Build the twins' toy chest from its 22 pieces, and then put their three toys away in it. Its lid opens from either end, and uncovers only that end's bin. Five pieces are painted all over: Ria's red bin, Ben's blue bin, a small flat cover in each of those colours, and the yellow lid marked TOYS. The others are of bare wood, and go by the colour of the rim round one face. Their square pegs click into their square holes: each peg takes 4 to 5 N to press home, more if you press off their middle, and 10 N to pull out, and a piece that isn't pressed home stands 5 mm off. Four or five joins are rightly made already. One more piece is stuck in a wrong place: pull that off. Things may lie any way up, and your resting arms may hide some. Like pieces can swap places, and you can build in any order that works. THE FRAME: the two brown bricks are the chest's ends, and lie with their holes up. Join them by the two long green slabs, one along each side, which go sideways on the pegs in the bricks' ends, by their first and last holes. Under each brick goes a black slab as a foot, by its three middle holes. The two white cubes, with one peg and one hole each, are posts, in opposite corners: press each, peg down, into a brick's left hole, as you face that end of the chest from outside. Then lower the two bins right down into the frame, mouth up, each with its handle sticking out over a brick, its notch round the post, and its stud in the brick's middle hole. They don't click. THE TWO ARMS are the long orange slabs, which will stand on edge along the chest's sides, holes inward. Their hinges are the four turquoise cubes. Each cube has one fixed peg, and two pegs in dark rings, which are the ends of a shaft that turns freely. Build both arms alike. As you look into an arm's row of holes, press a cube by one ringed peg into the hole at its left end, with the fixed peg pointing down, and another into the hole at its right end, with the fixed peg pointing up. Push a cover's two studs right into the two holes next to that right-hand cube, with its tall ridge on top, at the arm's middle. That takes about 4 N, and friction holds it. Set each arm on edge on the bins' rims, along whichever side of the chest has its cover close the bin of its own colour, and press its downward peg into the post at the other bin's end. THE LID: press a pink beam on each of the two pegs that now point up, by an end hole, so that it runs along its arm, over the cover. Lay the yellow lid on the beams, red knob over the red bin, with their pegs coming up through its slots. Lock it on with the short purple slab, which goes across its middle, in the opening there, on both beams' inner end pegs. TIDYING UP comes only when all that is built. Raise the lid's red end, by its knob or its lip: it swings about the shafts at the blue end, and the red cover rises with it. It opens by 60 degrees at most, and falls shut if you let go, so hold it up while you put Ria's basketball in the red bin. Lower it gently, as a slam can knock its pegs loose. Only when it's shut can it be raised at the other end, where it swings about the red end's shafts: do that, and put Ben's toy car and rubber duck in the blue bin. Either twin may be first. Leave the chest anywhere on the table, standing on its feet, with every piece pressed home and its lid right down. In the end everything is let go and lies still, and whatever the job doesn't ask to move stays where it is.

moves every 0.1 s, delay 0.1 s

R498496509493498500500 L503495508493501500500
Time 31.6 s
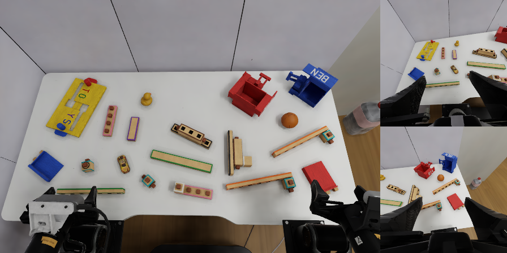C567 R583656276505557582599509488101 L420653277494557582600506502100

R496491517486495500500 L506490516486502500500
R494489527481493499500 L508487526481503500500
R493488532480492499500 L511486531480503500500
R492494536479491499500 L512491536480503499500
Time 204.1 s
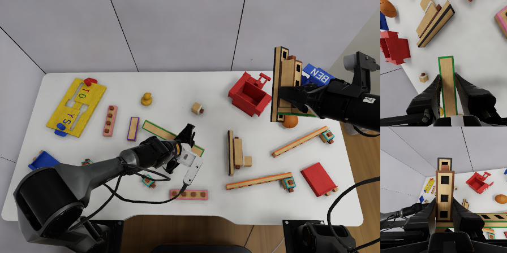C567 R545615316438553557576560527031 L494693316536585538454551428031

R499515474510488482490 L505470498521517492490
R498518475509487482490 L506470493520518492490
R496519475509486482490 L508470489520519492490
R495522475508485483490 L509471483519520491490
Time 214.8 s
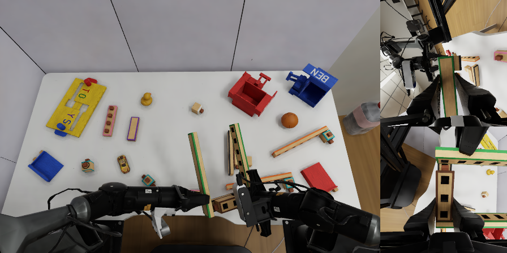C567 R526678273443581515479468592031 L505666270594534504466590527031

L501501500
L501502499
L502502500
L502502500
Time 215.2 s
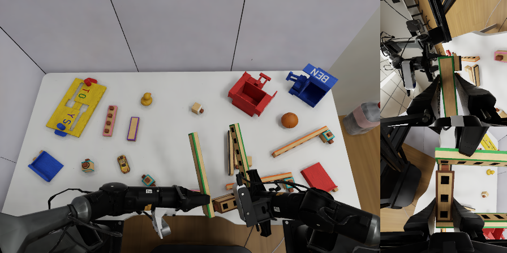C567 R526678273443581515479468592031 L505666270594534504466590527031

L502502500
L502501500
L502501500
L502501500
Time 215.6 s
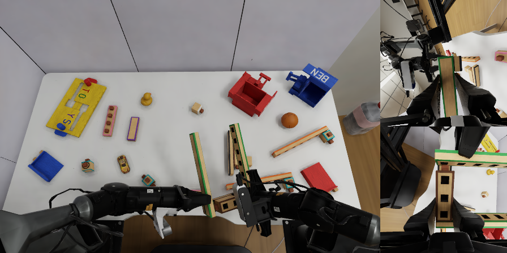C567 R526678273443581516479467592031 L506667270594534504466590527031

L502501501
L502501501
L503501501
L503501501
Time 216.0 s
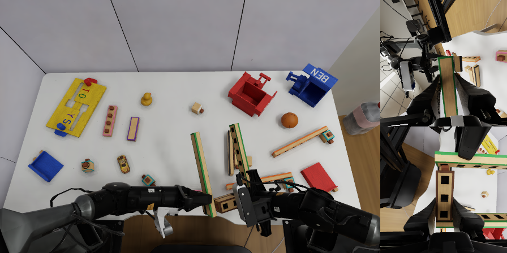C567 R526678273443581516479467592031 L507667270594534504466590527031

L502501500
hold
hold
hold
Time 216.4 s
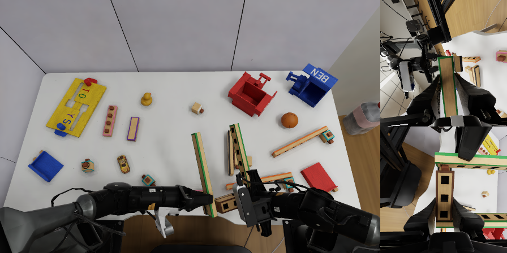C567 R526679273444581515478468592031 L507667270594534504466590527031

L499500500
L498501499
L497500499
L497499499
L497499499
L497499500
L496499501
L496499501
L497499501
L497499501
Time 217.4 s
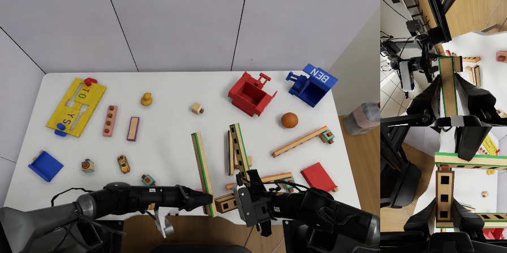C567 R526678273444581516479467592031 L507667270594534503466590527031

L497499501
L497498501
L498498501
L498497501
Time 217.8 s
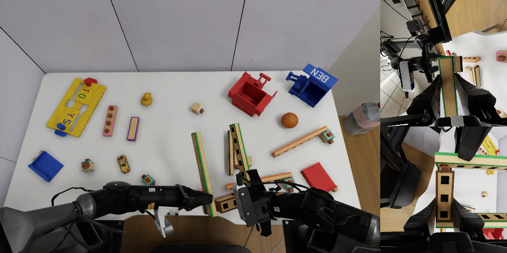C567 R526678273443581516479467592031 L507667270594534503466590527031

L498497502
L497498503
L498498502
L499499501
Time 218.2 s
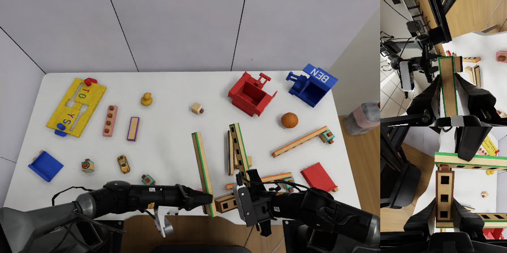C567 R526678273443581516479467592031 L507667270594534502466590527031

L500500500
L500501500
L501502500
L501502500
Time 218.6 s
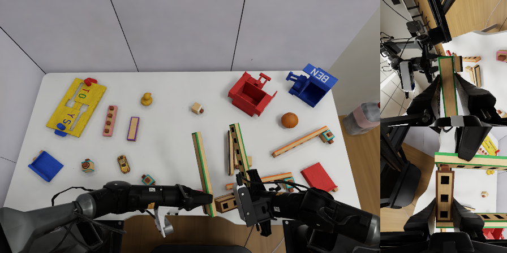C567 R526678273444581516479467592031 L507667270594534503466590528031

hold
hold
hold
hold
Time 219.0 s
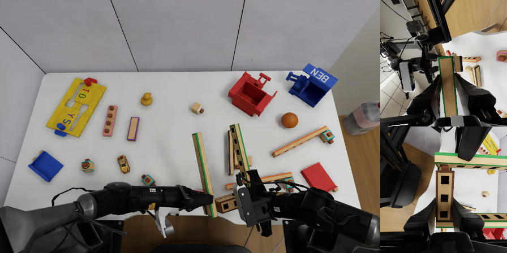C567 R527679273444582515478468592031 L507667270594534503467590528031

L495499499
L491498498
L490498498
L490500497
L490501497
L491502498
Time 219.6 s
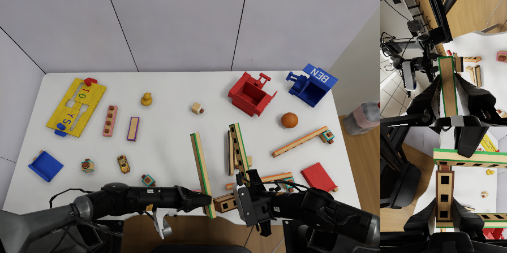C567 R526678273443581516479467592031 L506666269594533503467591527031

L493502498
L494502501
L494501503
L496501501500500500490
